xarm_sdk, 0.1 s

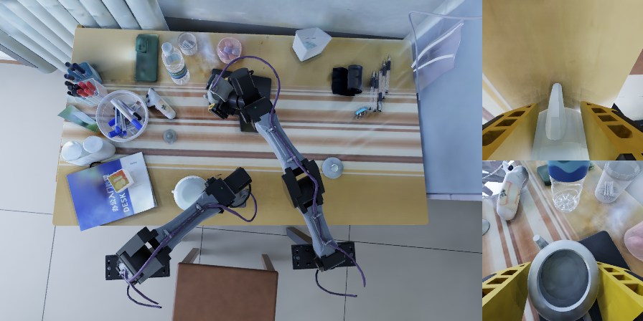R 548 14 46, 35 61 -71, 86 -51 -2, 73. L 217 44 31, 0 15 -99, -99 12 2, 51. Camera 225 -36 1173, 9 -1 -100, -5 -100 1
right.set_servo_cartesian([547.8, 14.2, 46.3, -178.3, -44.8, 58.2])
right.set_gripper_position(669)
left.set_servo_cartesian([217.1, 44.2, 30.9, 178.7, 8.8, -97.3])
left.set_gripper_position(468)

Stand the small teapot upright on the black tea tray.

right.set_servo_cartesian([548.3, 11.1, 43.8, -178.3, -44.8, 58.1])
right.set_gripper_position(294)
left.set_servo_cartesian([220.8, 37.0, 17.6, 179.7, 7.4, -97.2])
left.set_gripper_position(457)
